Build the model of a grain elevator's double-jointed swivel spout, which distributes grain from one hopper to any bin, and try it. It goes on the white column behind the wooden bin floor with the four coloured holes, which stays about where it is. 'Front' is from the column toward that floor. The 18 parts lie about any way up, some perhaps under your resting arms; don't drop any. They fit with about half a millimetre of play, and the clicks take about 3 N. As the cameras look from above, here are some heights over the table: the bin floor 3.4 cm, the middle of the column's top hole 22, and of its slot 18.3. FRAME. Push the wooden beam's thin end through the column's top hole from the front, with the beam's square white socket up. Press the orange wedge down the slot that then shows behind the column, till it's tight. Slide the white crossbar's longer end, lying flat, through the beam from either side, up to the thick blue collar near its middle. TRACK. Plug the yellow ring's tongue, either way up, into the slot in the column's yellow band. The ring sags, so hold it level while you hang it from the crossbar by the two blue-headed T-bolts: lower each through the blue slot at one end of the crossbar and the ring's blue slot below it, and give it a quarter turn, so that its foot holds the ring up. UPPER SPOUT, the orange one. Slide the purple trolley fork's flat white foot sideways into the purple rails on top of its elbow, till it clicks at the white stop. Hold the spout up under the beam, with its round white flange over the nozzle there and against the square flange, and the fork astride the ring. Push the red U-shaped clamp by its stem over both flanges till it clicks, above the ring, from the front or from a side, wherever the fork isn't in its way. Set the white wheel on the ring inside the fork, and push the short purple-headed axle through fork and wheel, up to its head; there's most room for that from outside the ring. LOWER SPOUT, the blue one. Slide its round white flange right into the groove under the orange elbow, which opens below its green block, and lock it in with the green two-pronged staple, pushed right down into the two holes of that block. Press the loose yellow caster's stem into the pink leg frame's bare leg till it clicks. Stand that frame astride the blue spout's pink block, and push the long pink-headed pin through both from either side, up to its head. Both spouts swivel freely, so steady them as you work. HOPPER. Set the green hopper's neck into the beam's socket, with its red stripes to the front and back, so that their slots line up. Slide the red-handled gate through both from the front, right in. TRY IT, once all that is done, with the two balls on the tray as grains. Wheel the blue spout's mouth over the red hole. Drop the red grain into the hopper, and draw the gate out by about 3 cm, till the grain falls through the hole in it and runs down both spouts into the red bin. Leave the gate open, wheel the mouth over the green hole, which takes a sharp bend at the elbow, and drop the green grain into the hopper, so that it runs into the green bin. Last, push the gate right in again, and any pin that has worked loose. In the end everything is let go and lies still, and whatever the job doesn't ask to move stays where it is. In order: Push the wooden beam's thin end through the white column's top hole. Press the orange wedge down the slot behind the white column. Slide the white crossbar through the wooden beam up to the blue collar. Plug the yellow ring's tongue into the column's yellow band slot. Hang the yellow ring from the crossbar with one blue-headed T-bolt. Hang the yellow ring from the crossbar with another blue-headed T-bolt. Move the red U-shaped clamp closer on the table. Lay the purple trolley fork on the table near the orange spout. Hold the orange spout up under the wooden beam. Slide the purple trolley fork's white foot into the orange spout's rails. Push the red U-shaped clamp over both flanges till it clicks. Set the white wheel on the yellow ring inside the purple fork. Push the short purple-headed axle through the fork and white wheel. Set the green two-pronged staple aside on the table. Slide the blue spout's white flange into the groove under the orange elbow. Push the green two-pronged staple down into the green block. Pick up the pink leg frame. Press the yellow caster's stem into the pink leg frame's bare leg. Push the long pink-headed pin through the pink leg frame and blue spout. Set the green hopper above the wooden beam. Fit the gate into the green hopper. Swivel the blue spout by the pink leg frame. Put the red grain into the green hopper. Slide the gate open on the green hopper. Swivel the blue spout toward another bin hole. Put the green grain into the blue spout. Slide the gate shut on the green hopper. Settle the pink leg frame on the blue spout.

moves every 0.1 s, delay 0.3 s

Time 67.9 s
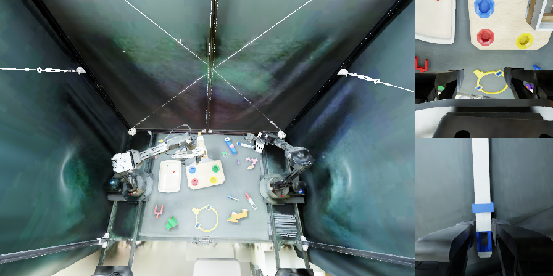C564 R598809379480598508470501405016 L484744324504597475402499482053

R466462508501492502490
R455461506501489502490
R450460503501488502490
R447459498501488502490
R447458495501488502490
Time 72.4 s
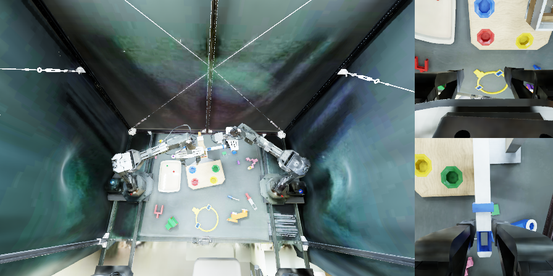C564 R538757359476597496517501401016 L484744324504597475402499482053

R497500500
R497501500
R497501499
R497501499
R496501499
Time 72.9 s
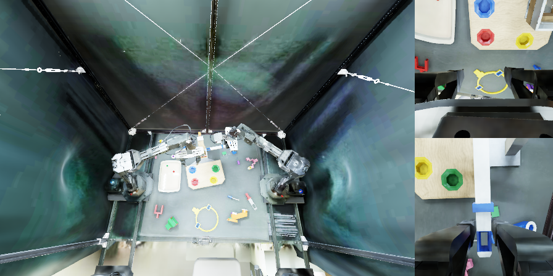C564 R536757359475597497517501401016 L484744324504597475402499482053

R496500499
R498500499
hold
hold
hold
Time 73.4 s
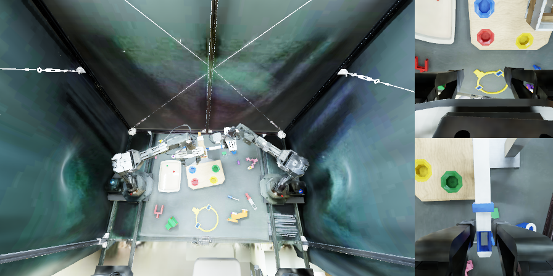C564 R535757359476597497516501401016 L484744324504597475402499482053

R500501498
hold
R499500499
R498500499
R496500499
R495500499
R494501498
R494500499
R496500499
R495501499
